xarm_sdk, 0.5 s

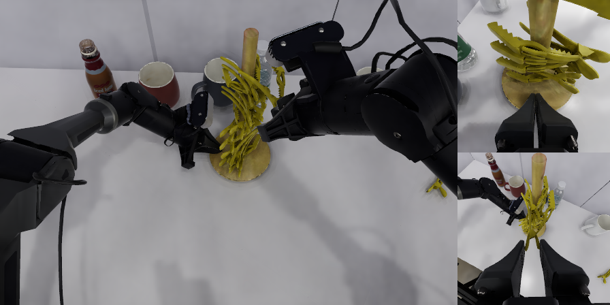R 312 -77 306, 55 29 -79, 48 -88 0, 23. L 431 29 20, 3 -72 -70, -100 -1 -2, 0. Camera 1 4 695, 53 0 -85, 2 -100 2
right.set_servo_cartesian([311.7, -76.6, 305.8, 179.7, -38.2, 28.7])
right.set_gripper_position(194)
left.set_servo_cartesian([430.9, 29.2, 20.5, -178.1, -45.7, -90.7])
left.set_gripper_position(0)

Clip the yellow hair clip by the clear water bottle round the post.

right.set_servo_cartesian([362.7, -49.7, 298.2, 179.8, -37.8, 28.7])
right.set_gripper_position(0)
left.set_servo_cartesian([429.0, 32.2, 11.7, -179.0, -44.3, -90.1])
